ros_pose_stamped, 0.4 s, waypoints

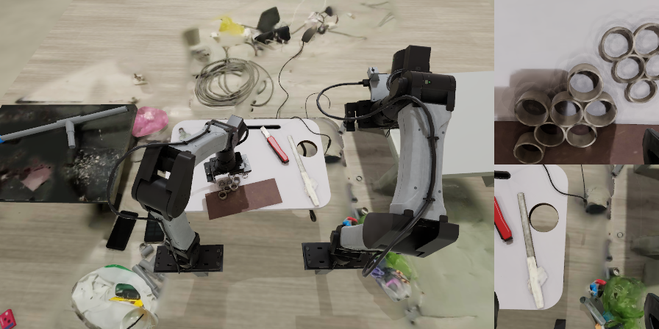R 278 -270 311, 47 0 -88, 2 -100 1, 98. L 262 107 52, -1 0 -100, 24 -97 0, 98. Camera -158 33 848, 50 1 -86, -2 -100 -2
right_pose: {position: {x: 0.2776, y: -0.2703, z: 0.3106}, orientation: {x: 0.970, y: 0.012, z: 0.241, w: 0.004}}
right_gripper: {position: 0.0982}
left_pose: {position: {x: 0.2619, y: 0.1074, z: 0.0521}, orientation: {x: -0.992, y: -0.123, z: 0.004, w: 0.002}}
left_gripper: {position: 0.0982}

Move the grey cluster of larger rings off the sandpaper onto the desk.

left_pose: {position: {x: 0.2589, y: 0.1091, z: 0.0225}, orientation: {x: -0.992, y: -0.127, z: 0.005, w: 0.005}}
